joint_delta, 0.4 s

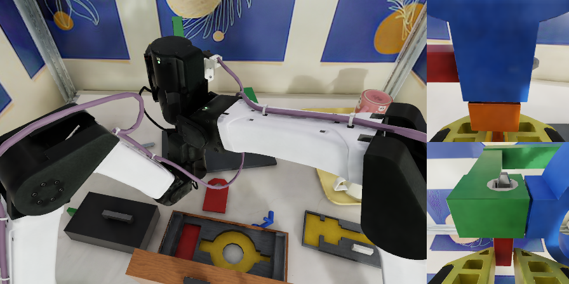R joints 55 115 97 20 34 90, 423 130 343, 93 36 1, 0 0 -100, 12. L joints -41 116 53 61 -51 -2, 452 91 157, 98 18 -3, 18 -98 0, 8. Camera -81 -9 606, 70 4 -71, 5 -100 -1

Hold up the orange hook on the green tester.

R520511507501475498488 L500500500500500500492
